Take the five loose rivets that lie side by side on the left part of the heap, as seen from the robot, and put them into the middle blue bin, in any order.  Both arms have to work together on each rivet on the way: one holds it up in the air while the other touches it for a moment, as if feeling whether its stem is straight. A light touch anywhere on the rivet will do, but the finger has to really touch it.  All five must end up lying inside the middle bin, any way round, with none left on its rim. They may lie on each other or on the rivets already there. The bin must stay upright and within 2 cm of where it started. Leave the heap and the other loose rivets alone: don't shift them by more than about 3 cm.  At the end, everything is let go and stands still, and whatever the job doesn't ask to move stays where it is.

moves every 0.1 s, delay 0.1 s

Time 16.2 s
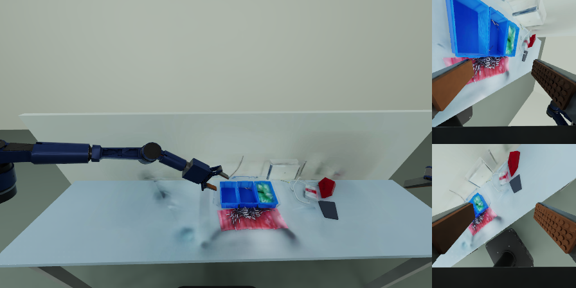C533 R627579310495584555576538448076 L508629364577563513562422509075 E500534

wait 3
R501499501500502501500
R503497501499504502500
R504495502499506502500
R505493503499507502500
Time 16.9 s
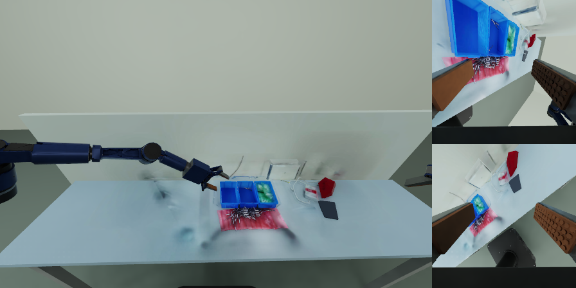C533 R627578310496584554573540444076 L509629364577563513562422509075 E500534

R506492504499509503500
R506491505499511503500
R506489505499512503500
R506488507499513504500
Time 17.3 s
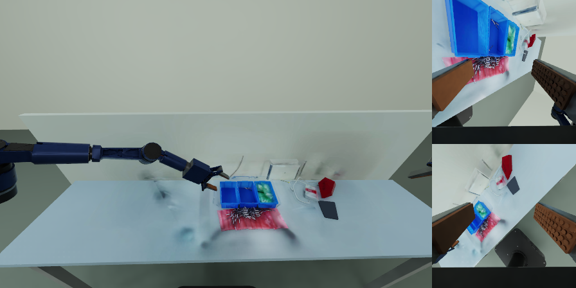C533 R630574312500584554561542433076 L509629364577563513562422509075 E500534

R505487509499514505500
R504486510498515505500
R502485512498515505500
R501485514499516505500
